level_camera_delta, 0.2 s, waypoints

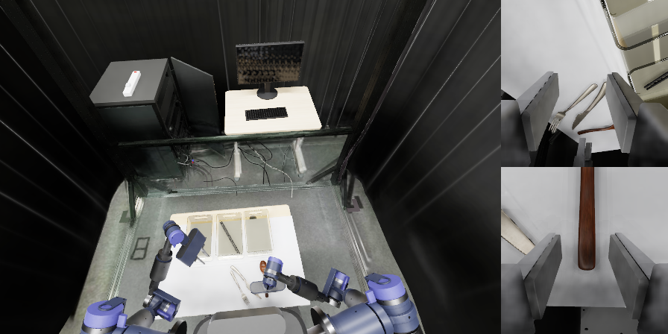R 47 1309 273, -1 99 13, 100 0 10, 32. L -270 1223 401, 35 92 -15, 39 0 92, 34. Camera 1354, -2 77 64, 100 3 0

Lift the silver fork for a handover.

R462462514495487500499 L500500500500500500498
